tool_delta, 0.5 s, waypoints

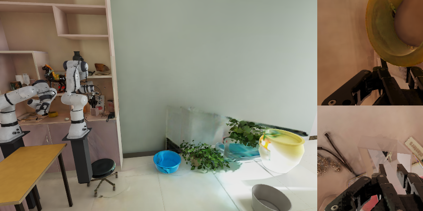R -853 597 1897, 2 100 5, -96 1 26, 25. L -1447 676 1874, -5 67 74, 5 74 -67, 25. Camera 711, 0 29 96, 100 0 0

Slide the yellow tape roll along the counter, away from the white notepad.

R500500500500500500499 L526501499500500500501
